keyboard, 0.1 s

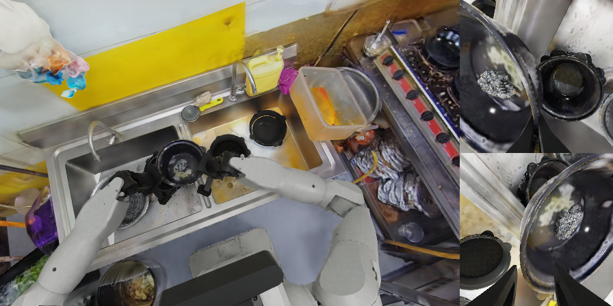R -102 930 234, -48 86 16, -82 -50 28, 35. L -263 952 202, 30 91 29, -63 41 -65, 4. Camera 1312, 0 95 30, 100 0 0

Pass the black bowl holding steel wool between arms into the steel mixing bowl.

R> d7 r9 s3 z12 L> a1 f1 k1 j1 x4
